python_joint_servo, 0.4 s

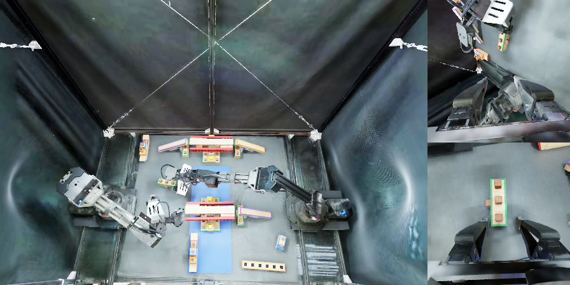R joints -13 47 -23 5 25 -7, 129 188 19, 9 63 -77, 99 -15 -1, 53. L joints -31 1 25 30 102 -44, -11 243 182, 71 21 -67, -67 -6 -74, 56. Camera -248 -11 1233, 45 0 -89, 1 -100 1
right.servo_j([-0.221, 0.825, -0.397, 0.095, 0.444, -0.116])
right.gripper.move(0.053)
left.servo_j([-0.546, 0.010, 0.441, 0.529, 1.782, -0.774])
left.gripper.move(0.056)

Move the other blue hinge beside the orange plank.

right.servo_j([-0.221, 0.646, -0.241, 0.109, 0.458, -0.129])
right.gripper.move(0.054)
left.gripper.move(0.057)
